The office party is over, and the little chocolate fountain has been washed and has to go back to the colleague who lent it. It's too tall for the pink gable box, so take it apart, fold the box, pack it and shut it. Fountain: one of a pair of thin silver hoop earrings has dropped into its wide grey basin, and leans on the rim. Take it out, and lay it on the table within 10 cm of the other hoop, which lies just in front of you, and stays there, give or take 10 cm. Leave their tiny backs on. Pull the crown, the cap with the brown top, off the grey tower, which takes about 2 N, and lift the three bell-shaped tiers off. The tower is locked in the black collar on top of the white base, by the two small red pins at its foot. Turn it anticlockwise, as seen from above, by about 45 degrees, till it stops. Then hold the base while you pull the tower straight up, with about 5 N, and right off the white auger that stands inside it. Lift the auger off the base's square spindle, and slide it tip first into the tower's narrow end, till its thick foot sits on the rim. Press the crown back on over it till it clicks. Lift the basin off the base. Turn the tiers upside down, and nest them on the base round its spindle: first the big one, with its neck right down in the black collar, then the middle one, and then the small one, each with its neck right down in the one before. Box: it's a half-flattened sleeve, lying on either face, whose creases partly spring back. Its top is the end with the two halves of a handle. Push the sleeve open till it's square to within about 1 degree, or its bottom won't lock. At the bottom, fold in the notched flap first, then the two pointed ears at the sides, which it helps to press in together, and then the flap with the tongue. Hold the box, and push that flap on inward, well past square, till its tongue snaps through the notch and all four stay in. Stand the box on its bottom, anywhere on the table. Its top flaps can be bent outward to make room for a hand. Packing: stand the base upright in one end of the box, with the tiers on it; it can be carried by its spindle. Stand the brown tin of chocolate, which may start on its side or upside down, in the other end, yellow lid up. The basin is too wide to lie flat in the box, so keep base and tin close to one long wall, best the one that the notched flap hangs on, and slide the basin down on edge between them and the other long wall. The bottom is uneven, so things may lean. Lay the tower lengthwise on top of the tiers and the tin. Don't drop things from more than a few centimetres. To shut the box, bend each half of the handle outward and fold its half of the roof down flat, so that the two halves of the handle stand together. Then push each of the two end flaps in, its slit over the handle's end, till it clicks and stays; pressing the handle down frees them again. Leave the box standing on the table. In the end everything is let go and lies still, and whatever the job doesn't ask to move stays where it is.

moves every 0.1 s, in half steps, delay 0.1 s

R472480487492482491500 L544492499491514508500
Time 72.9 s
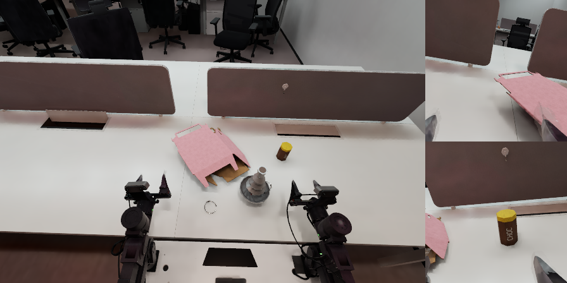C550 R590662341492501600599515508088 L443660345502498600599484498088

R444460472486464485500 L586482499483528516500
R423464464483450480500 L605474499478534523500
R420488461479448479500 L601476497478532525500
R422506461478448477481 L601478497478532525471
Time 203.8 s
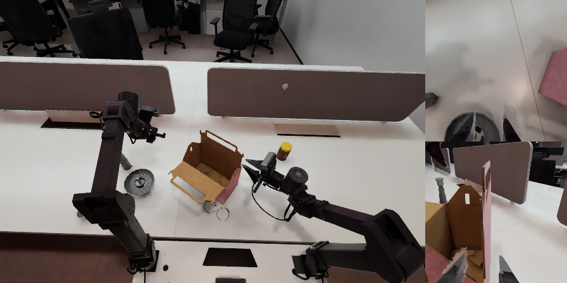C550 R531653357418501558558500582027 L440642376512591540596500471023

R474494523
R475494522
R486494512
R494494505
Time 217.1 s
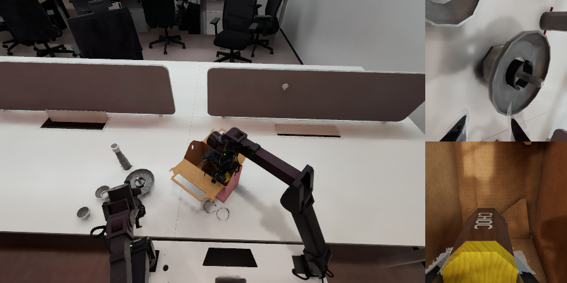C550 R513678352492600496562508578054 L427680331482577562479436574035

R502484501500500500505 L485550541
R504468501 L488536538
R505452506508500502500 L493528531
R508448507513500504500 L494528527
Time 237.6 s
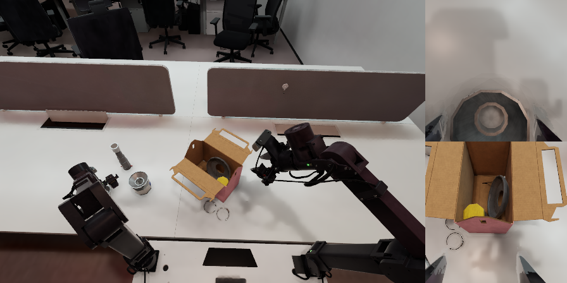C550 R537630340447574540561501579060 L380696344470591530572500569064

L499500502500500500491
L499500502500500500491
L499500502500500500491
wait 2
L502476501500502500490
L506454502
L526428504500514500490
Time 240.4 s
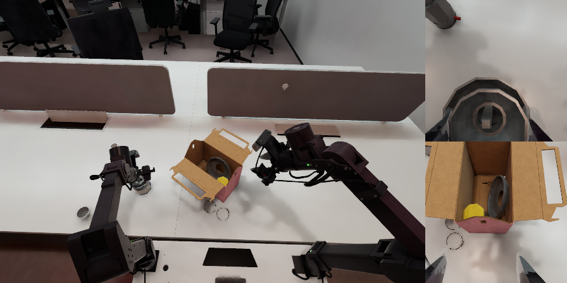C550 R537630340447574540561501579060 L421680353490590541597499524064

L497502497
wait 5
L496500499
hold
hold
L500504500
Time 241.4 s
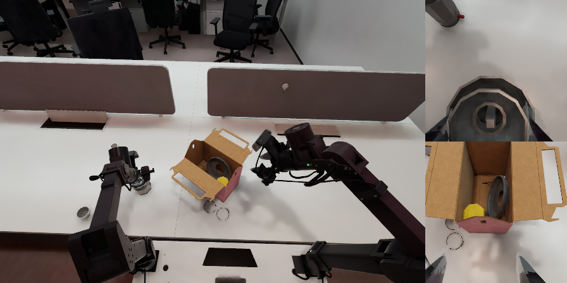C550 R537630340447574540561501579060 L421680353490590541597500525064

L500510500
L500510500
L501506498
L501506498
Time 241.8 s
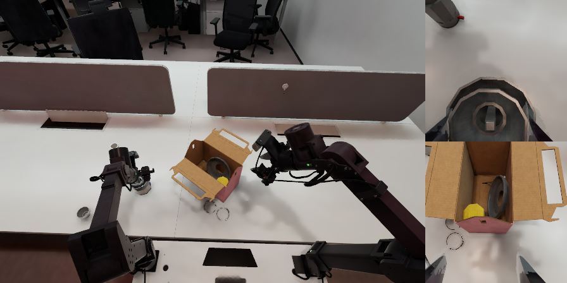C550 R537630340447574540561501579060 L420680353489590542597500525064

L501506498
L501506498
L501506498
L501506498
L501506498
L501506498
L501506498
L501506498
L501504498
L501506498
L501498498
L500490500
L502492499
L505492497
L504492499
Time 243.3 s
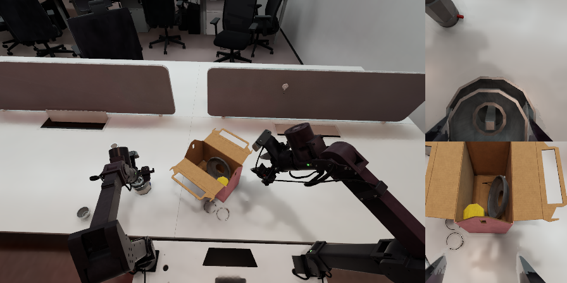C550 R537630340447574540561501579060 L421680353490590541597500525064

L504492499
L502492499
L502494499
L502492499
L504492499
L502494501
L499494502
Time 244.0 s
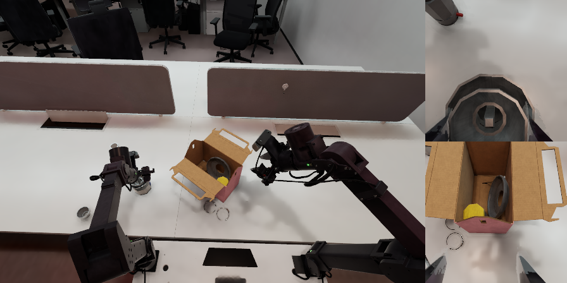C550 R537630340447574540561501579060 L421680352490591541597500525064

hold
hold
hold
hold
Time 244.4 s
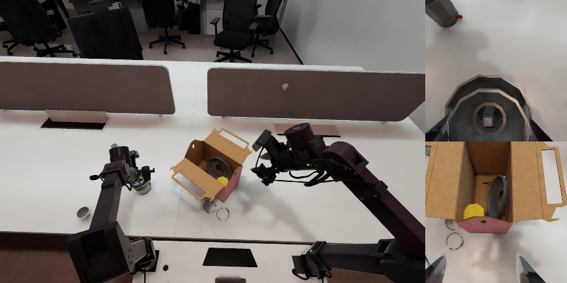C550 R537630340447574540561501579060 L421679353490590541597500525064

L499500502
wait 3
L499504502
L499508502
L499510502
L500512500
L500510500
L500506500
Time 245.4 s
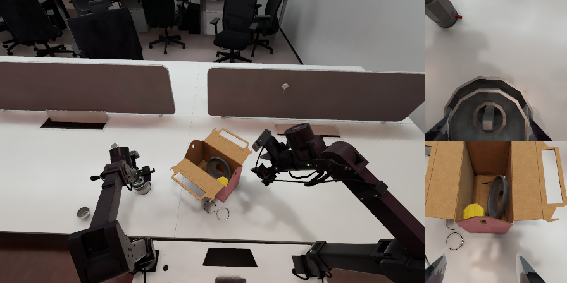C550 R537630340447574540561501579060 L421680353490590542597500525064

L501504498
L501504498
L501504498
hold
hold
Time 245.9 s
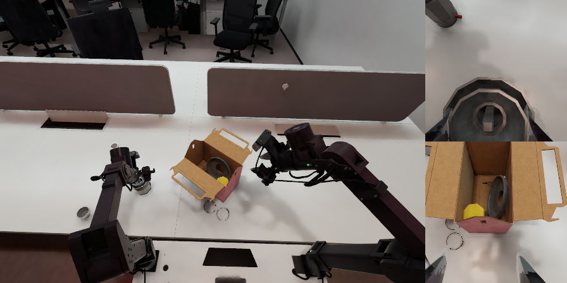C550 R537630340447574540561501579060 L421681353490590542597500525064

hold
hold
L501502498498500499514
L501502498498500499507
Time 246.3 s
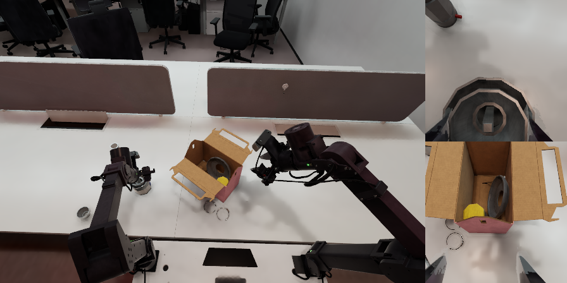C550 R537630340447574540561501579060 L421681353490590542597500525069

L500500500
hold
L499476502
L499452502
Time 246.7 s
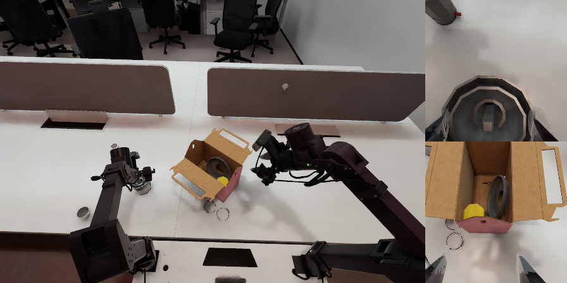C550 R537630340447574540561501579060 L421680353490591541597500525071

L469450478502486501500
L439460454500470500500
L408488430498456499500
L392506423498448499500
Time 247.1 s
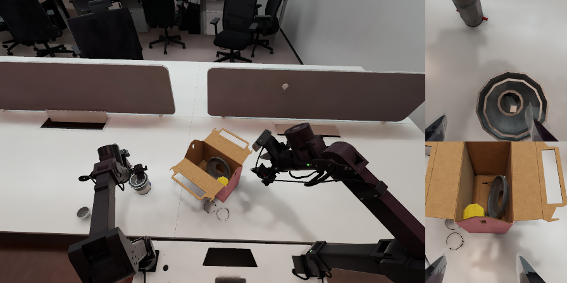C550 R537630340447574540561501579060 L410672346483590539591500541071

L386518415498446499500
L387520417500446500500
L385518423502448501500
L383520425502448501500
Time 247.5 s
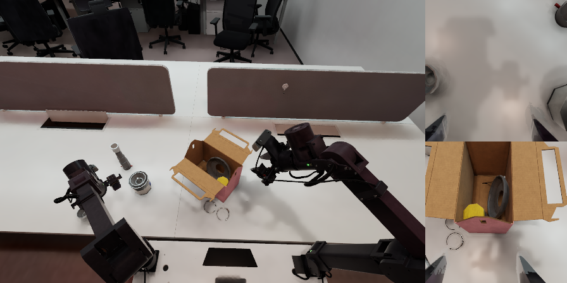C550 R537630340447574540561501579060 L386677327469591527566500575071

L400544436502454501500
L417566450503462503500
L453548475503478503500
L477514493503490505500
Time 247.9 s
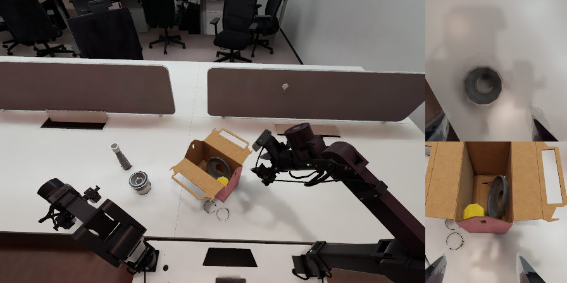C550 R537630340447574540561501579060 L374687318465592519549501587071

L490494505
L495498503
L497498503
L497498503
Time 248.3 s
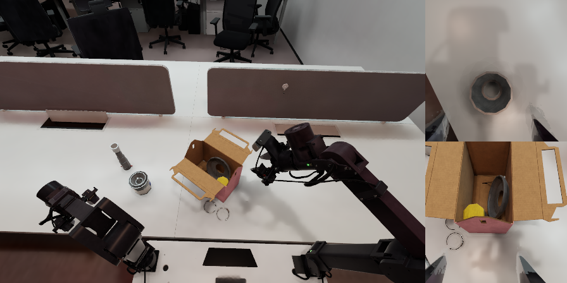C550 R537630340447574540561501579060 L373686319463591520548500588071

hold
hold
hold
L498522499
L498544501500502500500
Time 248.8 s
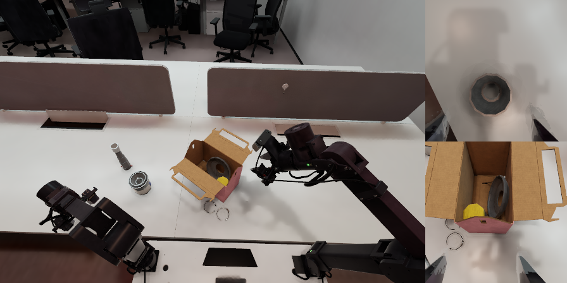C550 R537630340447574540561501579060 L373687319463590521548500588071

L493550504
L483540509
L473522515
L470512516
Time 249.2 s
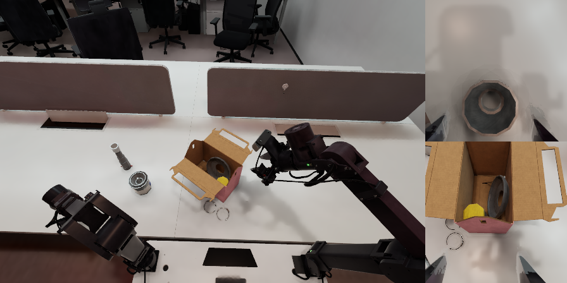C550 R537630340447574540561501579060 L370696320464591520548500588071

L479500513
L492498506
L498500501500502500467
L498500501500502500467
